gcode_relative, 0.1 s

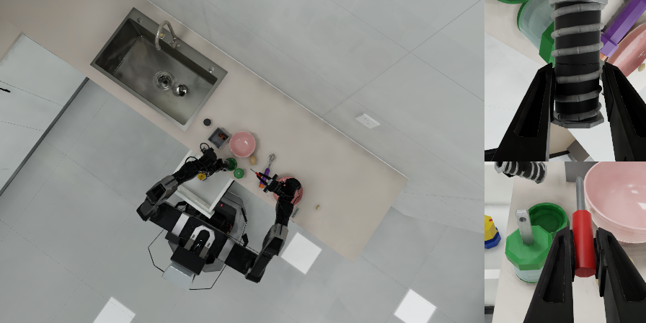R 473 -100 188, 12 96 -26, 99 -13 0, 11. L 423 77 113, 31 -60 -74, 65 -43 63, 25. Camera 422 -28 1478, 5 3 -100, 49 -87 0

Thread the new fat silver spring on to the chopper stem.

T1 G91 G1 X0.0 Y0.0 Z0.0 A0.0 B0.0 C0.0 S0.0
T2 G91 G1 X-3.0 Y-5.9 Z8.1 A-3.5 B4.8 C2.7 S0.0
